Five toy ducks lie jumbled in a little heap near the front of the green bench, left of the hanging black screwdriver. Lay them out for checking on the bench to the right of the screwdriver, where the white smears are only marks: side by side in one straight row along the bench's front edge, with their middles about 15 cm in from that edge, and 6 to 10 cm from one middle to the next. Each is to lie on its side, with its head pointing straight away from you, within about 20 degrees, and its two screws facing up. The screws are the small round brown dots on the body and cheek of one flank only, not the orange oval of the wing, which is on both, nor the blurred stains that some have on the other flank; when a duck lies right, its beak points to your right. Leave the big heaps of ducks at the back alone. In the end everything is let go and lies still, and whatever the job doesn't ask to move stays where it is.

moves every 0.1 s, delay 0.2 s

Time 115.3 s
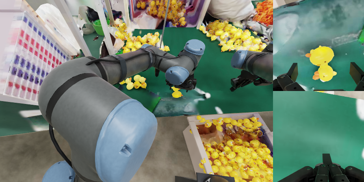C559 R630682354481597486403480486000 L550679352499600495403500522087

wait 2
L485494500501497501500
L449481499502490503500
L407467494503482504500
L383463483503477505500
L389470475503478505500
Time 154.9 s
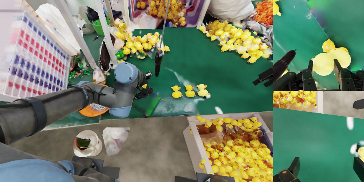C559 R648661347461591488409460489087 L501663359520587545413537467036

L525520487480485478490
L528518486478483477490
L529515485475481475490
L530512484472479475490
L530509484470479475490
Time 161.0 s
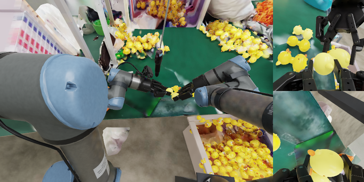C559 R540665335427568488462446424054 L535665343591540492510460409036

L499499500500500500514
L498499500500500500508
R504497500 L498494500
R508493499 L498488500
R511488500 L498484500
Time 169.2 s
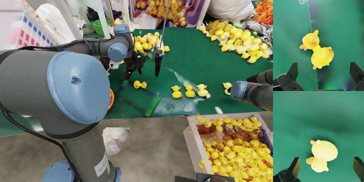C559 R631679352491595530403499477087 L488678373516596477434493425087

L498502500
L498501500
L499501500
L499501500
L499501500
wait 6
L501506499500500501482
L502512497501499501482
L503516496502499502483
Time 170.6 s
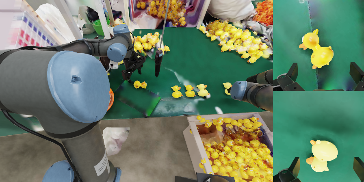C559 R631679352491595530403499477087 L488679373516596477435493425087

L504516495
L504516495
L504516495
L504515495
L504513496
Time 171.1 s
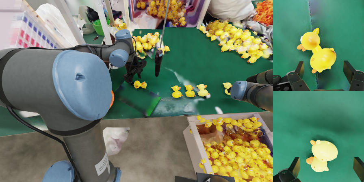C559 R631679352491595530403499477087 L488685372515597479436493424069

L503510496
L503507497
L503507497
L503505497
L503504497
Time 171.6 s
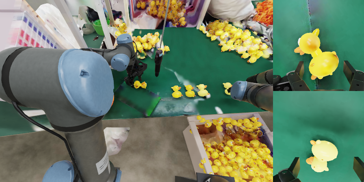C559 R631679352491595530403499477087 L489690371515597479436493424069

L502502498500500500460
L502503498500500500460
L502501498500500500460
L502500498500501500460
L502493498500501500460
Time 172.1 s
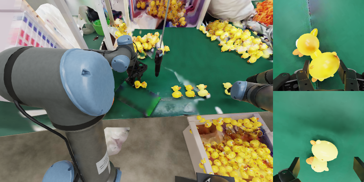C559 R631679352491595530403499477087 L489691371515597479436493424050

L502487498500501500460
L502482500500500500460
L502482500
L502483500
L501489500
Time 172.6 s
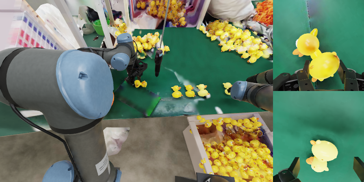C559 R631679352491595530403499477087 L489687371515596478436492424049

L502495500
L501499500
L501499500
L501499500
L502499500
L502499500
L501499499
L501499499
L501499499
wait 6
L501501496498499499490
L502503483492494496490
L505504465483487493490
L507503449474479490490
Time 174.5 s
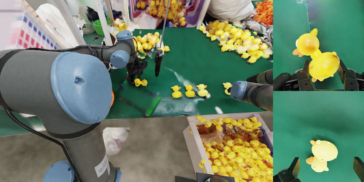C559 R631679352491595530403499477087 L490684369516596477436492424049

L512496440466472489490
L516486438460466488490
L520474443455462488490
L523464455453459489490
L523457471451458491490
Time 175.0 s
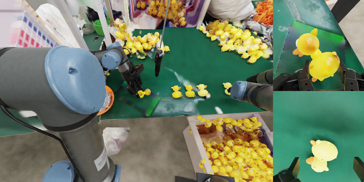C559 R631679352491595530403499477087 L497682345546572448465461415049

L520455488451459492490
L515458503453461493490
L509465514457465495490
L503474519463471496490
L499482518471478497490
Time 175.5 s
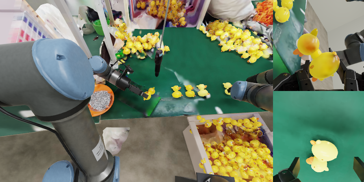C559 R631679352491595530403499477087 L506663335588521457500410456049

L498490513482486498490
L498497507492494499490
L499499503
hold
hold
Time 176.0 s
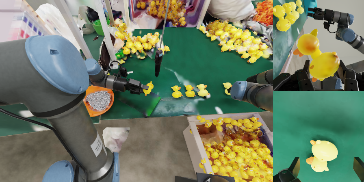C559 R631679352491595530403499477087 L507657341597505477502401488049

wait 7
R486499507502496501500
R449494523508484504500
R396487539515467508500
R346478541522452512500
R389484524515466508500
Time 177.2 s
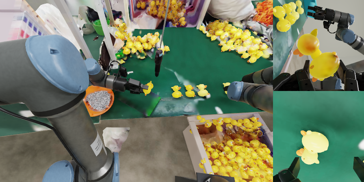C559 R620677357485593535406497465087 L507657341597505477502401489049

R374478508518461510500
R352469490523454512500
R369472488520459511500
R383471469519462511500
R389469453519461512500
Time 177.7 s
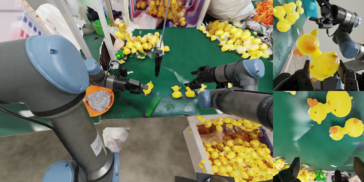C559 R555665363443573537451505413087 L507657341597505477502401489049

R404474457516467511500
R435481461512476509500
R460488472508484506500
R467490476506487504500
R493499493501497501500
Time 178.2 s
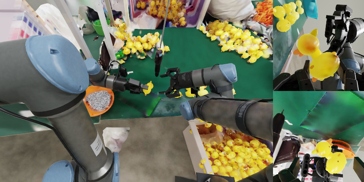C559 R516653346418554519494524403087 L507657341597505477502401489049

hold
hold
hold
hold
hold
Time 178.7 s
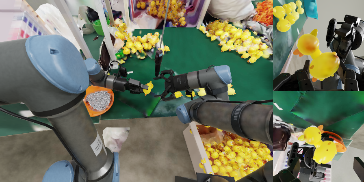C559 R511652342416552514500527404087 L507657341597505477502401489049

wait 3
R496502501500500500474
R492503502500500500474
R488506503500500500475
R486507504500500500492
R486508503
R487507503
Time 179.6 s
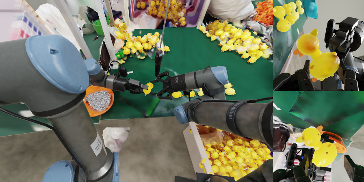C559 R508654342416552514500526404060 L507657341597505477502401489049

R490506503
R492504503
R493503502
R495502502
R496501502
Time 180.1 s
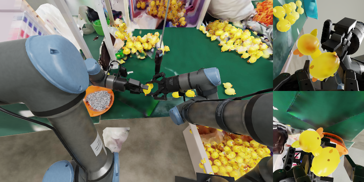C559 R503657343416552514500526403061 L507657341597505477502401489049

R498500501501500500460
R498500501501500500460
R499501501500500500460
R499501500500500500460
R499501500500500500460
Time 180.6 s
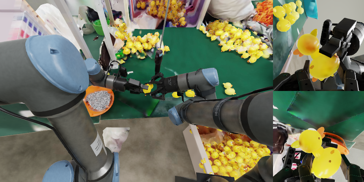C559 R502657344416552515500527404048 L507657341597505477502401489049

R500501500500500500460
L500500500500500500514
L499500500500500500514
L498500500500500500514
L498500500500500500508
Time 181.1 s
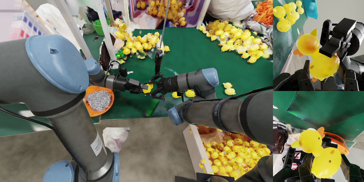C559 R502657344415551515500527404048 L507657341597505477502401489052

R504496499 L495495501
R508491498 L493491501
R512487497 L490487502
R509490498 L493490501
R509491498 L492490502500500500525
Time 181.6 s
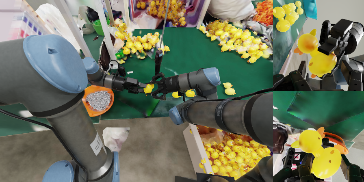C559 R504656343416552514500527404048 L505655342597505477502401489063

R509491498 L491490502500500500525
R507492498 L493492502500500500523
R503495499 L497496500501500500509
hold
hold
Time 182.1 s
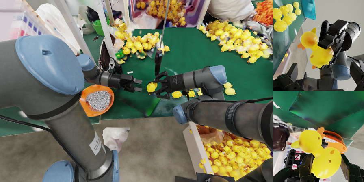C559 R507652342416552514500527404048 L501651343597505477502401490088

hold
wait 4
R502502502500501499490
R507506508502501496490
R514512516504502492490
R523518524507502487490
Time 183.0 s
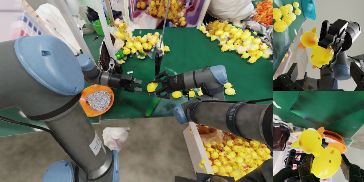C559 R508653343416552515500527404048 L501651342597505478502401489088

R533523529508502483490
R543527532509500479490
R553529531509499476490
R562530529508497472490
R570530524506494470490
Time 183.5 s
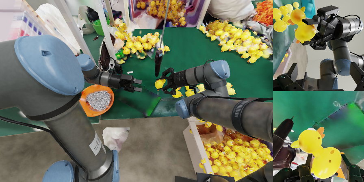C559 R522663354431569523506537407048 L501651342597505477502401489088

R577527518504491468490
R583523511502489467490
R587517504499487467490
R587512497496484468490
R586505490493483469490
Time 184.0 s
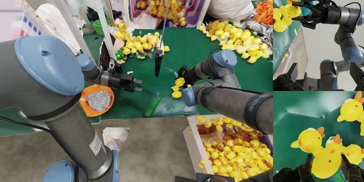C559 R556675363469592524536535413048 L501651342597505477502401489088

R582499486491482471490
R576494484489483474490
R568491483489484478490
R558488483489485482490
R547488485490487486490
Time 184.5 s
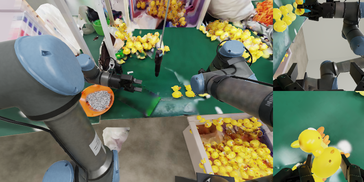C559 R593677359510599509567500426048 L501651342597505477502401489088

R534489488492491490490
R521493493495495494490
R509496498498498497490
R502499501
hold
